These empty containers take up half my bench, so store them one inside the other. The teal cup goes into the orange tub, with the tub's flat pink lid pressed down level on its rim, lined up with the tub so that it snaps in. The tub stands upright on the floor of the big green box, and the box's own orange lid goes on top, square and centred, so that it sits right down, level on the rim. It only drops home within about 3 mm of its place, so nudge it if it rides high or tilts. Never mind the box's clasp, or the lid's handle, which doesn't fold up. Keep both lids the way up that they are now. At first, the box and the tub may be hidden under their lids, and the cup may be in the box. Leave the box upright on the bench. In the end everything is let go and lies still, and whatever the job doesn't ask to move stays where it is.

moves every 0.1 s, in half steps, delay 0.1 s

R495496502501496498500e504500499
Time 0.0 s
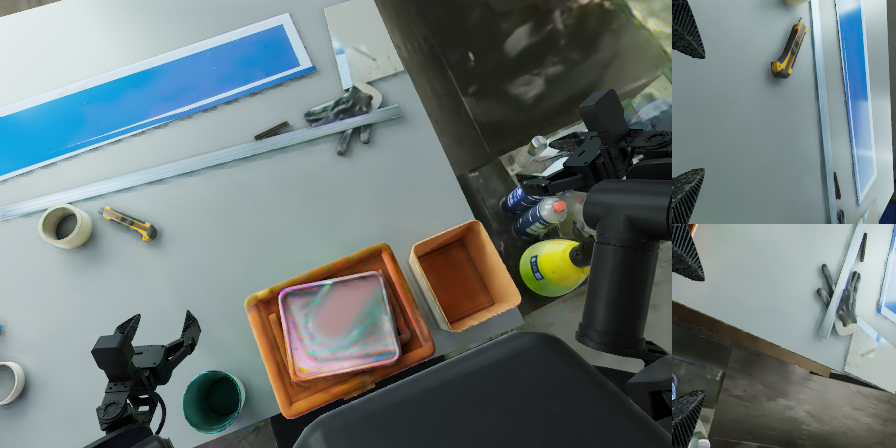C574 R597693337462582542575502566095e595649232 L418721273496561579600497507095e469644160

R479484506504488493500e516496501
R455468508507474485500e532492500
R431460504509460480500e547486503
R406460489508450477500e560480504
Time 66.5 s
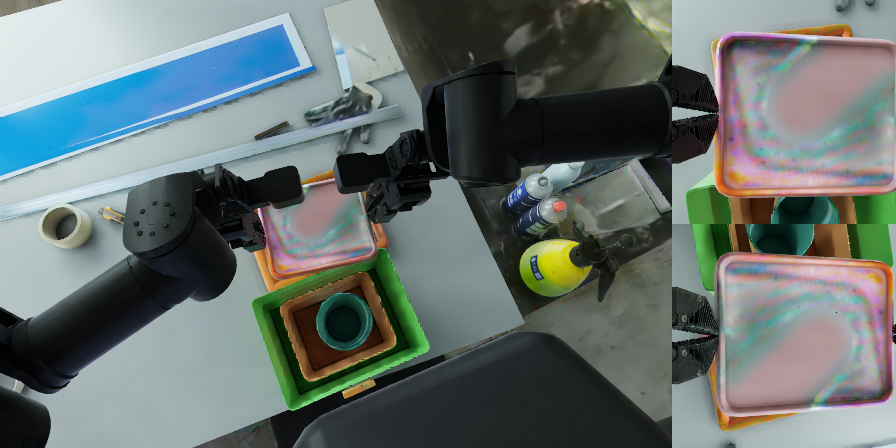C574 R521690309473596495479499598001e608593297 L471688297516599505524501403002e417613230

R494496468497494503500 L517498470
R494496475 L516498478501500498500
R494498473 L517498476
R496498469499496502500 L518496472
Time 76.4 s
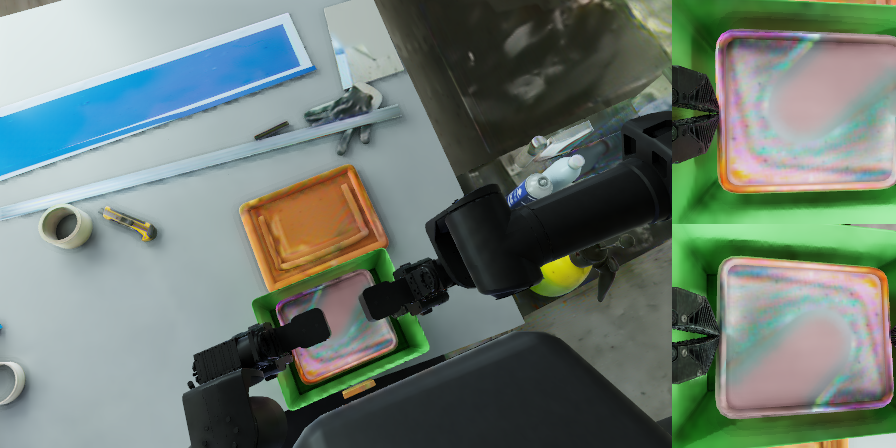C574 R530710270474596490463499593001e612604291 L480710250516598507537501407002e433640179

R497476501 L501476503
R485480499498500506523 L512482508504500495521
R477484494496500511523 L521484512505500491521
R480488495496500511517 L518488508503500491516
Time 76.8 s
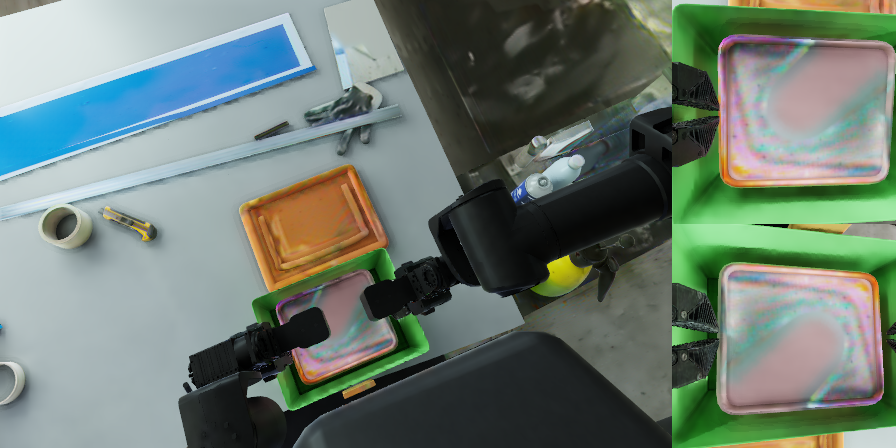C574 R527706269470595489463499593018e614603291 L482706252519598509537501407017e433640179

R485500495495502509531 L520498509503500491532
R482508492494502513527 L523504512504500489527
R486510491494500511519 L524504510501502490519
R501518492495500502508 L511512506501500496509
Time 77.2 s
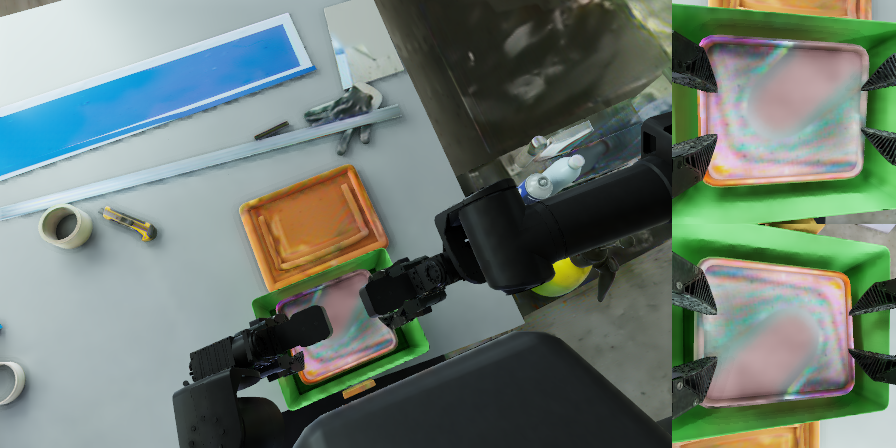C574 R523706268462592486463499593047e616603290 L486706253526596510536500407046e434640177

R499522497 L503520503
R499524496 L503522499
R498514493 L502512501
R500510494 L502510501
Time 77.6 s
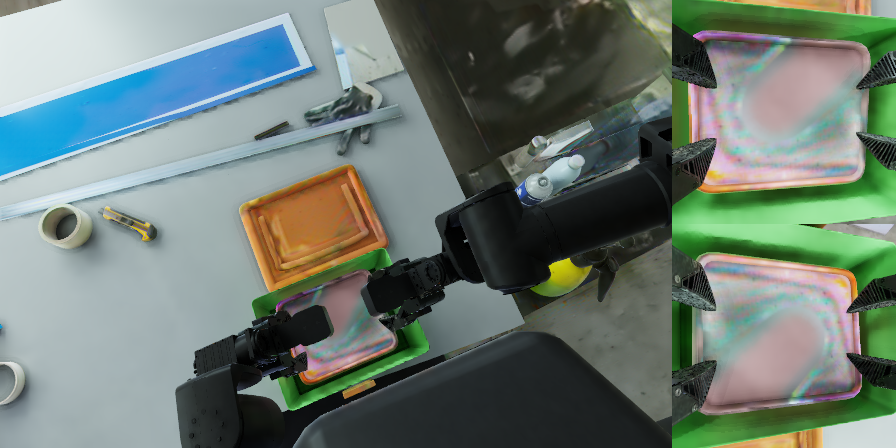C574 R524710268462591485463500593049e616604289 L487710253526596511536500407049e435641176

R497510497 L501512503
R499512496 L500512500
R499514496 L500514500
R502510494 L501510498
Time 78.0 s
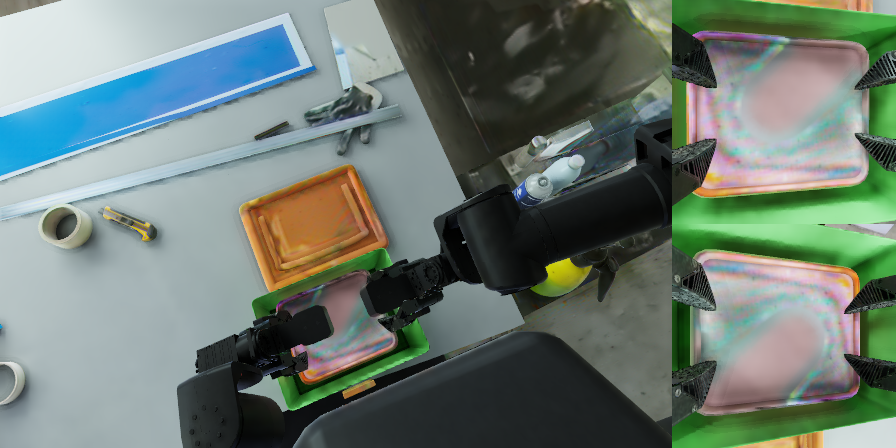C574 R523712268462591485463500593049e615605289 L487712254527596511536500407050e436641176

R499504496
R501504496
R501504496
R501492496 L500490500
R501480496 L500478500
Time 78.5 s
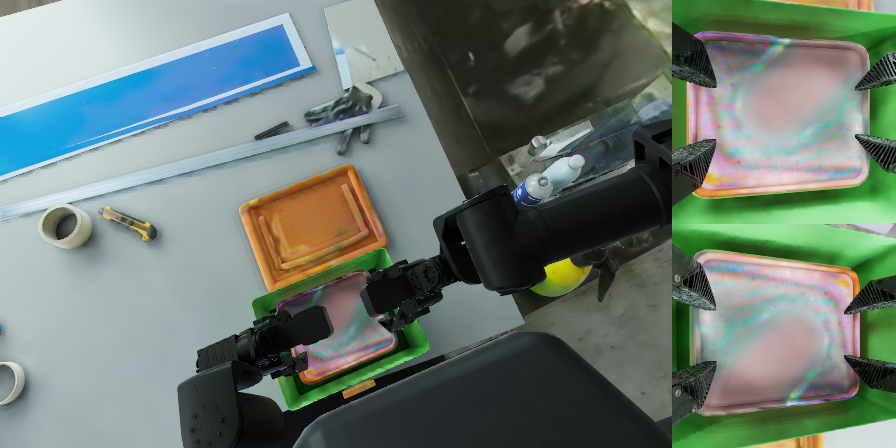C574 R523712268462591485463500593050e615605289 L487712253527596510537500407050e436641176

R499470497 L501468503
R494466504 L503468503
R496472505 L503474503
R496484505 L501486503
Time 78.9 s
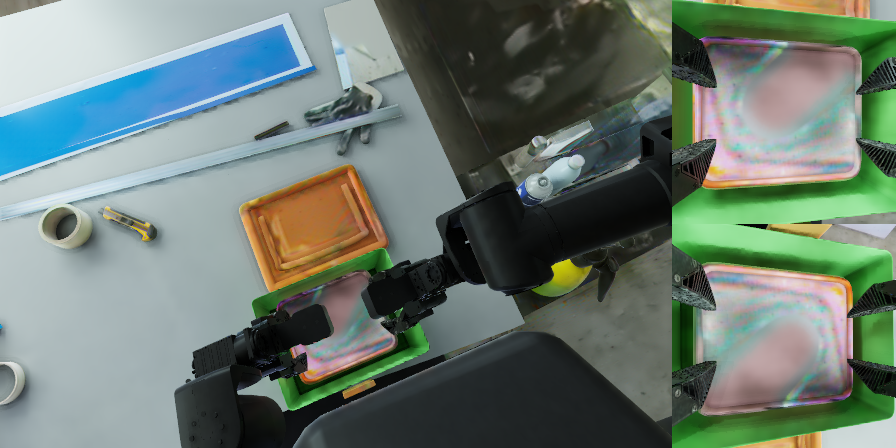C574 R524707267463591484463501593050e616603289 L487706253527596510537500407050e435641177

R497494503 L499494502
R497496501
R497496501 L501496503
R497496501
R497496501
hold
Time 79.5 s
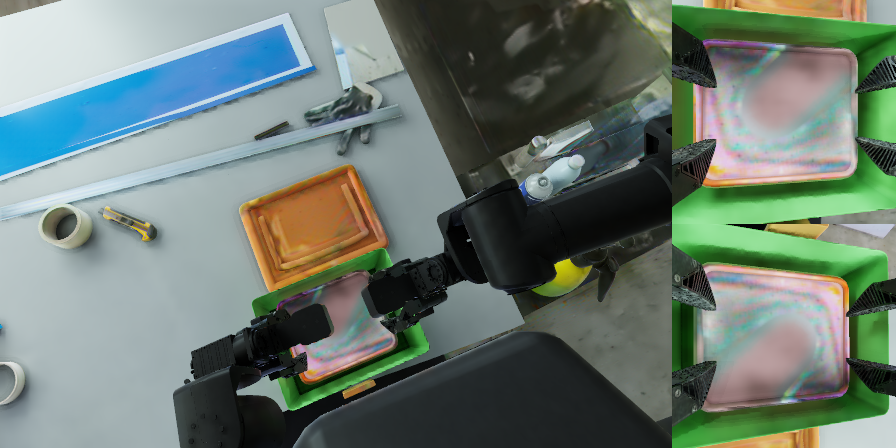C574 R523706267462591485463500593050e616603289 L487706254527596511537500407050e434640177

hold
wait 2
R499490508500502500489 L496492507501500498492
R501482515500500500489 L489486515501500498492
R501478522502500501491 L484482522500500500494
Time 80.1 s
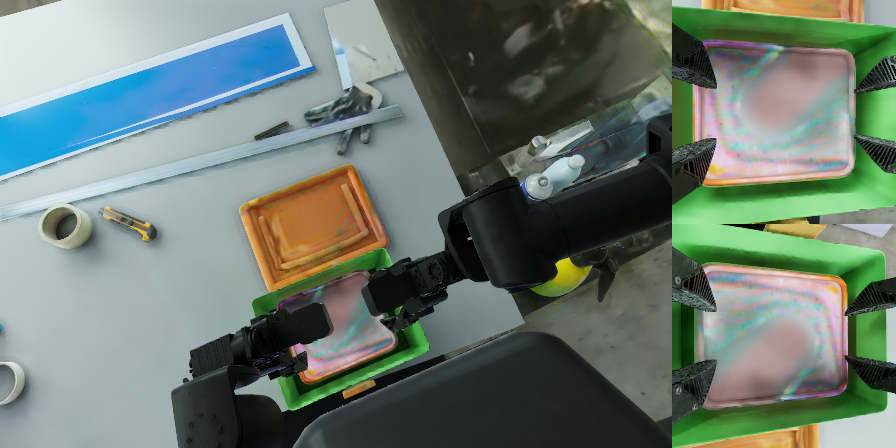C574 R524704269462591484463501593042e617601290 L486704255528596511537500407045e434640178

R500476523 L486480523
R502476520 L484480522
R501476522 L484480522
R500486513 L489488515
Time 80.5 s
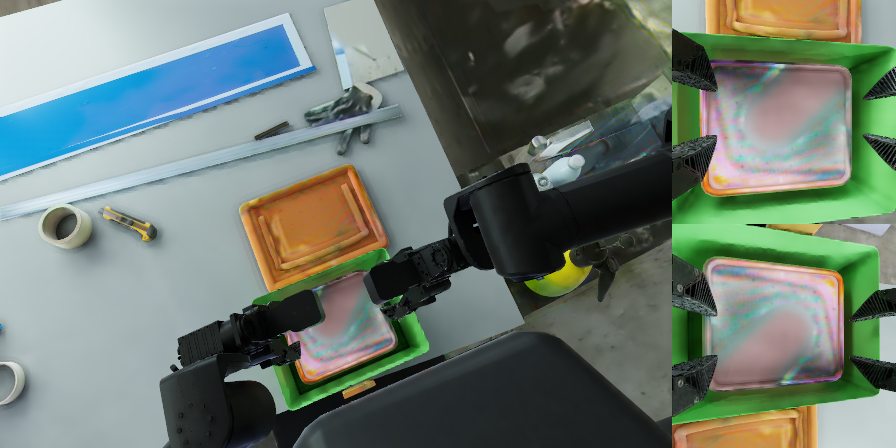C574 R524700273462591485464500593039e618598290 L484700258528596510536499407043e432640182

R499486516501500498490 L490488516503500499492
R502484518501500498490 L489484515501500498492
R498478525502500501493 L485480520502500501494
R502480524 L484480522e478490526
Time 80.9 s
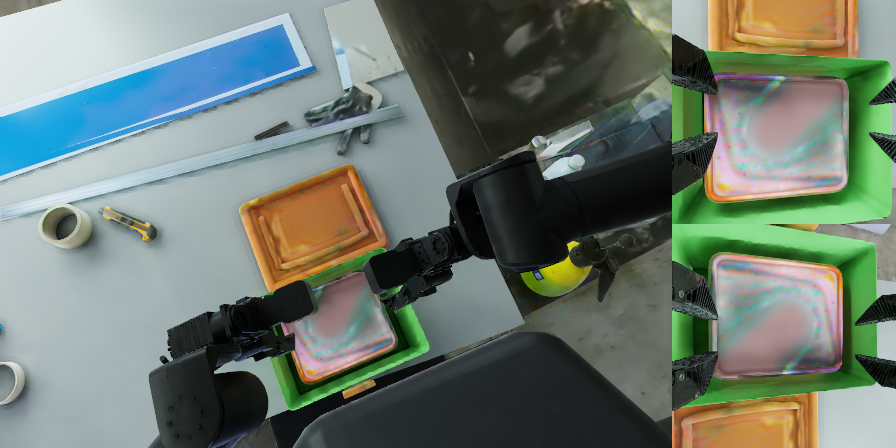C574 R524696276463592485464500593030e619596290 L482697262528595511536500407036e430639184

R502480526 L484480522e478488528
R500480525 L483480524
R499488516 L493488515
R500492519502500501495 L491490514500498500492
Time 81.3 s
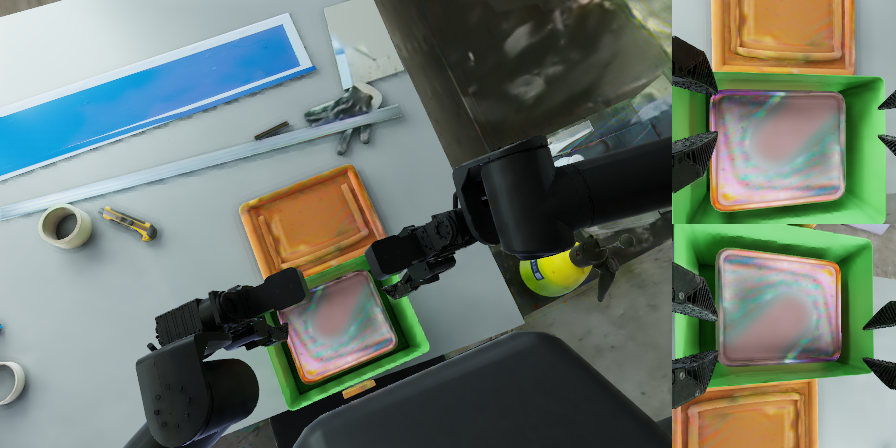C574 R524693280463592486464500593030e620593290 L480694265528595511536501407036e427638189

R502492524501500498495 L486486516500498500492
R504492533 L484484522501500498494e480484523
R501492534 L484484522e476482526
R502492532 L479482525
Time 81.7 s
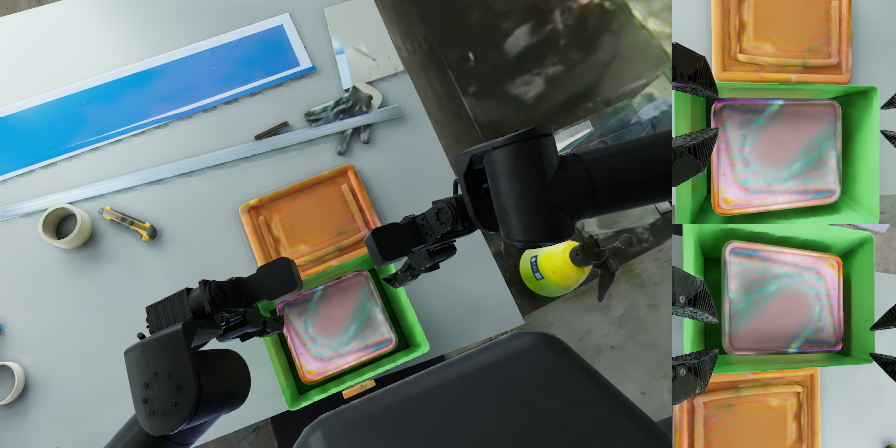C574 R525691285464592485463500593025e620592291 L477691269529595511536500407029e425636192

R504492533 L484482522
R503494522 L489490515
R503498522 L488492517
R502502524 L485494518
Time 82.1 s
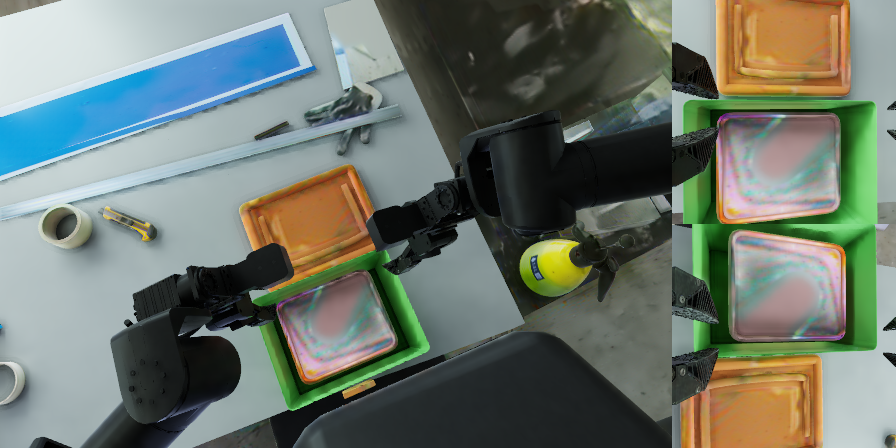C574 R525690289464592485463500593025e621590291 L475688272529595511536500407029e423634195

R504502533501500498500 L483490526e483484519
R504502531 L483490526e480482521
R502502530 L478490526
R503504528 L481492525
